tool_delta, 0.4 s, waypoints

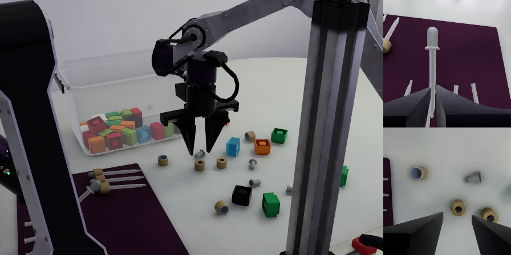R 18 466 818, -1 100 -1, 89 2 45, 34. L -209 462 609, 53 82 24, 43 -1 -90, 5. Camera 518, 0 46 89, 100 0 0

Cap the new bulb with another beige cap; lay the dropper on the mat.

R500501535498499499501 L500500500500500500495
